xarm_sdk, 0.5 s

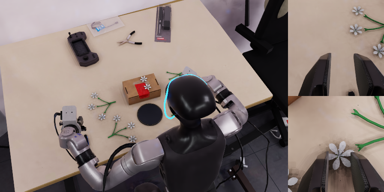R 349 -169 10, 56 50 -66, 65 -76 -2, 24. L 308 315 94, 77 -26 -58, -31 -95 1, 27. Camera -301 267 1070, 52 -20 -83, -36 -93 0
right.set_servo_cartesian([349.3, -169.1, 10.5, -178.3, -48.9, 39.5])
right.set_gripper_position(252)
left.set_servo_cartesian([308.4, 315.0, 94.3, 179.2, -54.7, -17.7])
left.set_gripper_position(281)

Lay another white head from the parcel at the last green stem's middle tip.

right.set_servo_cartesian([351.7, -146.9, 68.8, -178.8, -46.2, 42.6])
right.set_gripper_position(284)
left.set_servo_cartesian([308.4, 314.7, 94.4, 179.3, -54.7, -17.7])
left.set_gripper_position(278)
